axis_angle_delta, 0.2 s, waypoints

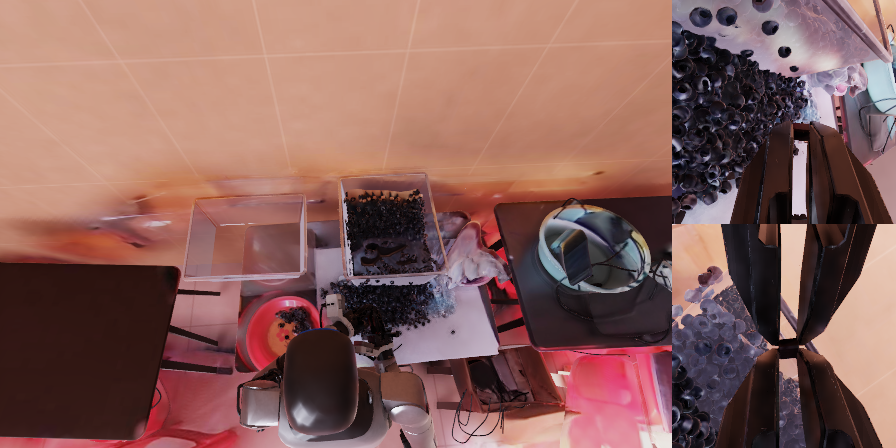R 204 -124 124, 94 18 28, -14 -54 83, 8. L 210 -109 135, 56 -73 -40, -14 -56 82, 8. Camera 23 -13 1073, 43 -3 -90, -7 -100 0

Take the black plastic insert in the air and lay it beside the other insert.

right position: 0.0 0.0 0.0; rotation: -0.28 0.95 -0.14 0.1; gripper: 0.0
left position: 0.0 0.0 0.0; rotation: -0.96 -0.09 -0.28 0.1; gripper: 2.4
